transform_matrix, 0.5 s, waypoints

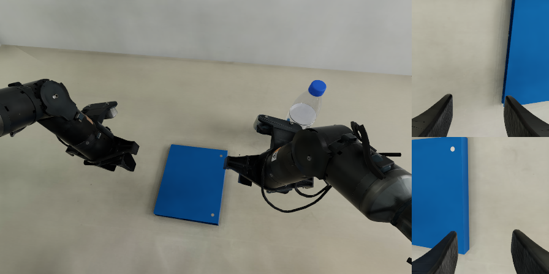R 284 -118 127, 15 24 -96, -5 -97 -25, 44. L 301 170 100, -6 -33 -94, -5 -94 33, 45. Camera 87 -39 622, 50 5 -86, 10 -100 0
right matrix: 0.987 -0.054 0.154 0.284 -0.090 -0.966 0.240 -0.118 0.135 -0.251 -0.958 0.127; gripper: 0.044
left matrix: 0.997 -0.055 -0.056 0.301 -0.070 -0.943 -0.326 0.170 -0.035 0.329 -0.944 0.100; gripper: 0.045

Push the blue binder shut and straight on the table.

right matrix: 0.990 -0.056 0.127 0.275 -0.085 -0.968 0.236 -0.123 0.110 -0.245 -0.963 0.125; gripper: 0.099
left matrix: 0.997 -0.072 -0.039 0.303 -0.081 -0.945 -0.316 0.181 -0.014 0.318 -0.948 0.125; gripper: 0.099
